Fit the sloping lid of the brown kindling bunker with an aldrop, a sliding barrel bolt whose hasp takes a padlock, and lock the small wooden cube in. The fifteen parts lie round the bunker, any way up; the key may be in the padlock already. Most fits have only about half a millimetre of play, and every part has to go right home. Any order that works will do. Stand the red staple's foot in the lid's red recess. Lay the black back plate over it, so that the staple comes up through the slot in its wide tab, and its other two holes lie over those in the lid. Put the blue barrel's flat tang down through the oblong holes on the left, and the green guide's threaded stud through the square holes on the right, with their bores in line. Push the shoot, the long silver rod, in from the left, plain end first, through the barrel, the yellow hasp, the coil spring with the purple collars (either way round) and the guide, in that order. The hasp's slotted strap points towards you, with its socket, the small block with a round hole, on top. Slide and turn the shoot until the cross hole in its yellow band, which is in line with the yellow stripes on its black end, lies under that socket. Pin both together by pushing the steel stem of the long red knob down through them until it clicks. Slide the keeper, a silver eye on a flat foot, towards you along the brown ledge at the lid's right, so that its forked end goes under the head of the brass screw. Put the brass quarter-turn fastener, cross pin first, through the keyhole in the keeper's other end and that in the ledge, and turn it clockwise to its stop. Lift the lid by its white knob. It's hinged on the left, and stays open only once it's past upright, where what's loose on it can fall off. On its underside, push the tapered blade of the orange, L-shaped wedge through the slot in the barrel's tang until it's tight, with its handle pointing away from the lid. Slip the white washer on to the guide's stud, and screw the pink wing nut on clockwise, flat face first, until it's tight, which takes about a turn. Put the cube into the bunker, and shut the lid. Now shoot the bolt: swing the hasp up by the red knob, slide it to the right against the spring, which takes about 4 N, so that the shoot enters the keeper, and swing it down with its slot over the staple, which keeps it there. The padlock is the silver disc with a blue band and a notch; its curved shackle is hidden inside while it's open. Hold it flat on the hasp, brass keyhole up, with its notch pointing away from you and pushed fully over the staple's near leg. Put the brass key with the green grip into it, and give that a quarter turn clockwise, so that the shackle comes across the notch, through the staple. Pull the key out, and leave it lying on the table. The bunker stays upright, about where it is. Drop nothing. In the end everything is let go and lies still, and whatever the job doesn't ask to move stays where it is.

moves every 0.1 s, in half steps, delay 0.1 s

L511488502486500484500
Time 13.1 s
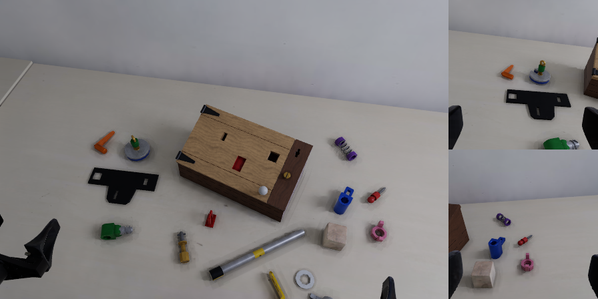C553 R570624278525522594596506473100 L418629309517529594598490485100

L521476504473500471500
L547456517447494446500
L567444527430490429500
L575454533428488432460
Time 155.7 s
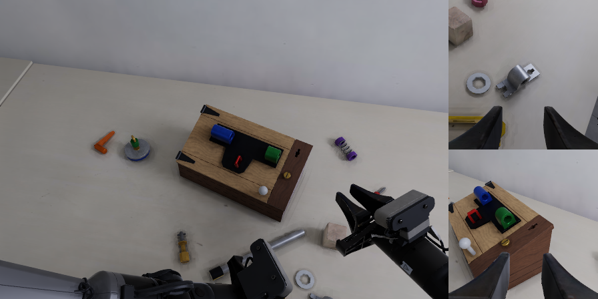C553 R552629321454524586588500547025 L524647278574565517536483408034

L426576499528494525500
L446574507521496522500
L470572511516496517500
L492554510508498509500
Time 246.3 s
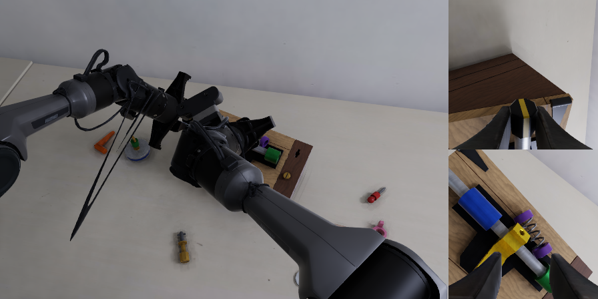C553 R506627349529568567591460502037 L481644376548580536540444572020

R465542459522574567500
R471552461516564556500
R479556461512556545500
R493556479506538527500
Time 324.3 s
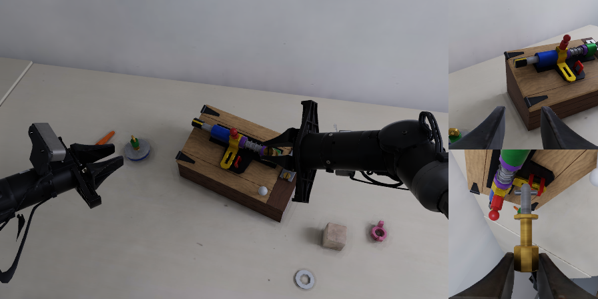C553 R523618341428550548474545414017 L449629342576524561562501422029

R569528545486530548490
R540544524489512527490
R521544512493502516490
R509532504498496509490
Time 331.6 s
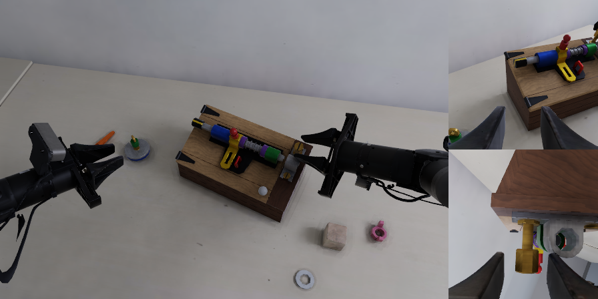C553 R537635349426543551466541415033 L449629342576524561562501422029

R495488495533460471500
R495488495533460471500
R495490497533460471500
R493486495533460472500
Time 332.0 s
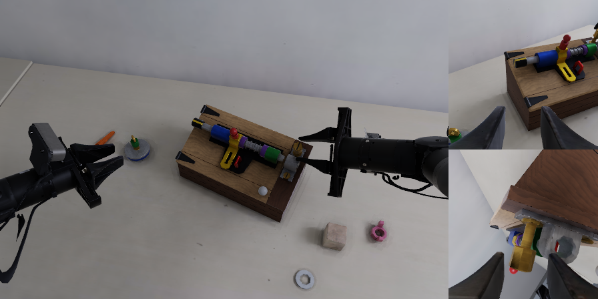C553 R538636349425550543493558419033 L449629342576524561562501422029

R491482498535460472500
R491480498535460472500
R489480496535460472500
R489480496533460472500
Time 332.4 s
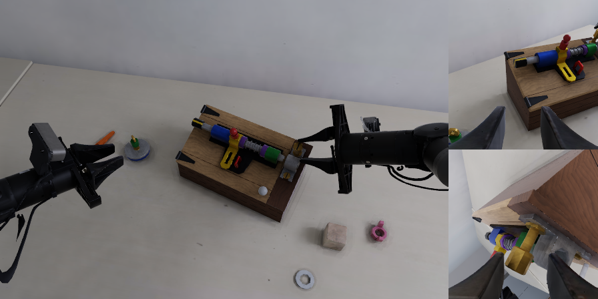C553 R538636349426556537519570431033 L449629342576524561562501422029

R489480496533460472500
R489480496533458472500
R489482496533458472500
R491482496533458472500
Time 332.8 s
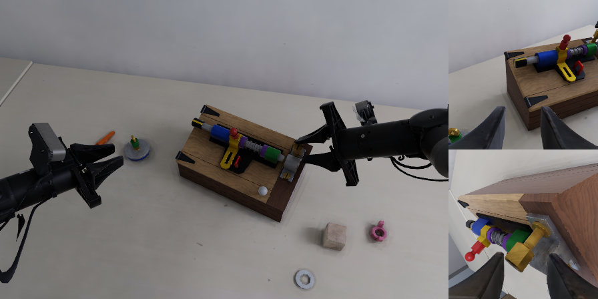C553 R538635349429563531544575450033 L449629342576524561562501422029

R491482496535460472500
R491482496535460472500
R491480498535460472500
R492478500535460470500
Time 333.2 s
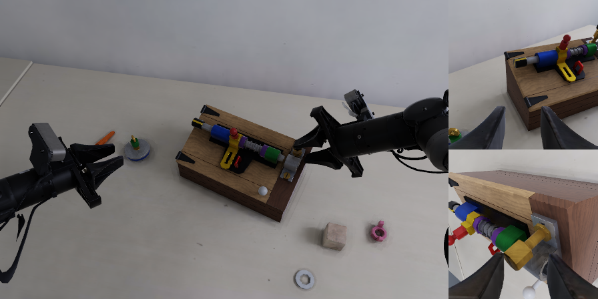C553 R538636348433569528564572474033 L449629342576524561562501422029

R492478500535460470500
R492478500536460470500
R494476501536462470500
R497474503538462469500
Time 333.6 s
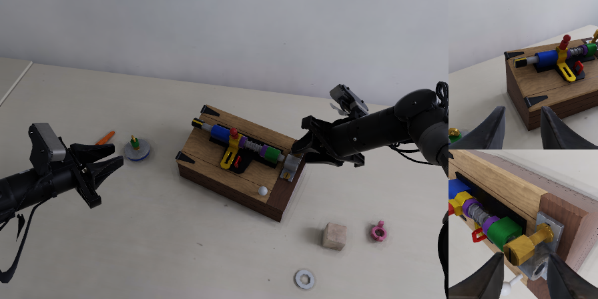C553 R537637347439576524578562500034 L449629342576524561562501422029

R497470507538464469500
R495470507540464469500
R495472507538464469500
R495474505538462469500
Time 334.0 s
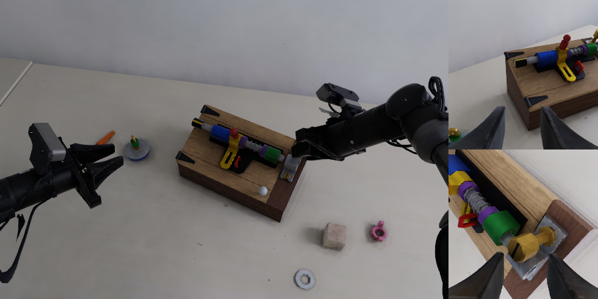C553 R537636347448581527585546527034 L449629342576524561562501422029

R497476503536462470500
R497478503536462470500
R497478503537464472500
R495478503537464472500
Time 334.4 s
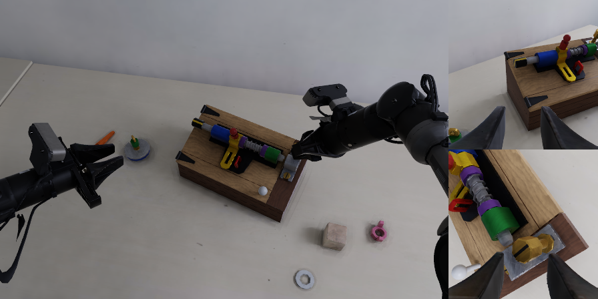C553 R538636348456584531582524552034 L449629342576524561562501422029

R495478503536464470500
R495476503536464470500
R495476503536464470500
R497476503536464470500
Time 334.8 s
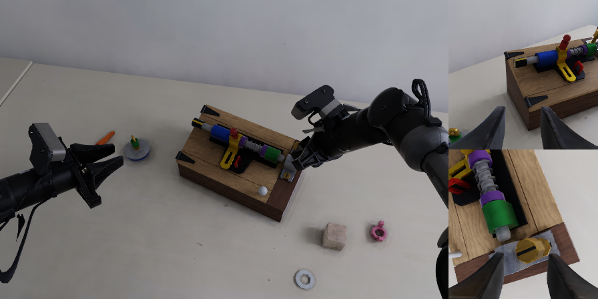C553 R538635348463585537572501570034 L449629342576524561562501422029

R497476503535464472500
R497476505535466472500
R495476505531470475500
R495476505528474478500
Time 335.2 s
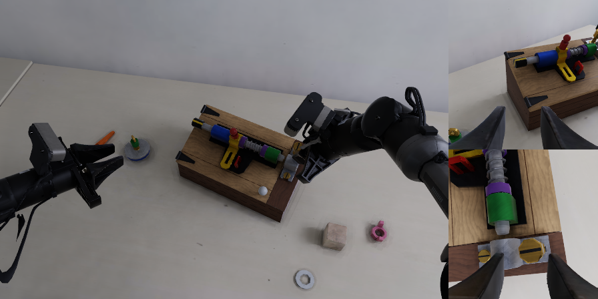C553 R538635348468584544555478581034 L449629342576524561562501422029

R495476503523480485500
R495476503518486490500
R495478503513492495500
R494476501508496500500
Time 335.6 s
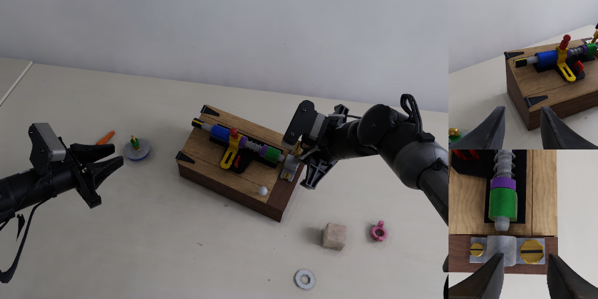C553 R538635348471583548544467584034 L449629342576524561562501422029

R494476501507498503500
R494476501505500503500
R494478501505502503500
R494482501
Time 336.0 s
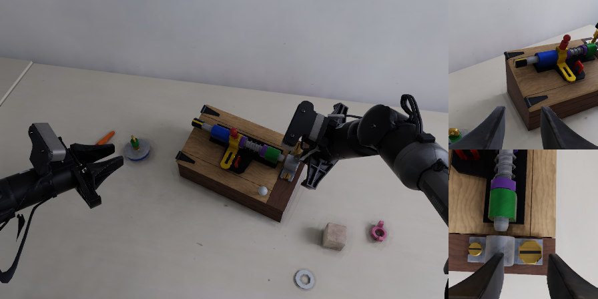C553 R538634348471582549543465583034 L449629342576524561562501422029

R494488501
R496494501
R498496500
hold
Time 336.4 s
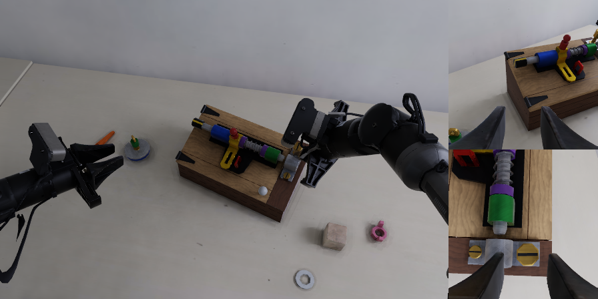C553 R537633348470581550544465583034 L449629342576524561562501422029

hold
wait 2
R497506505500496500500
R494512509
R493516514500494498500
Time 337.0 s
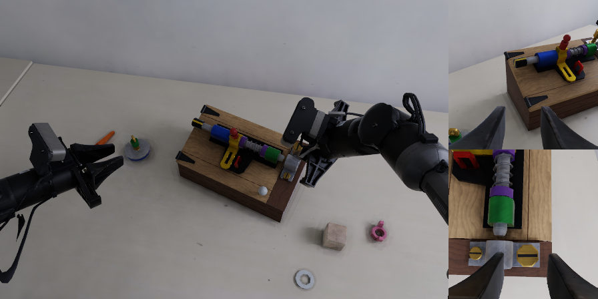C553 R537632348469581550544466583034 L449629342576524561562501422029

R493520516499492496500
R494516511500494498500
R497512507
R499508506500498498467
